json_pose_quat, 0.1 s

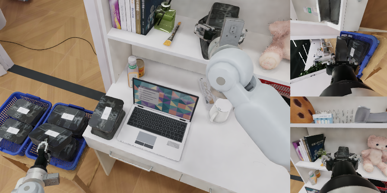R 727 -113 544, 95 8 -29, 8 -100 1, 102. L 376 488 21, 83 36 -42, -42 -7 -90, 49. Camera 87 -55 1003, 55 16 -82, 27 -96 0
{"right": {"position": [0.727, -0.113, 0.544], "rotation": [0.021, -0.803, -0.036, -0.594], "gripper": 0.102}, "left": {"position": [0.376, 0.488, 0.021], "rotation": [0.466, -0.678, 0.499, -0.272], "gripper": 0.049}}

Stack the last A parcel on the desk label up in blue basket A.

{"right": {"position": [0.745, -0.118, 0.540], "rotation": [0.000, -0.814, -0.013, -0.581]}, "left": {"position": [0.370, 0.494, 0.002], "rotation": [0.484, -0.680, 0.497, -0.240], "gripper": 0.006}}
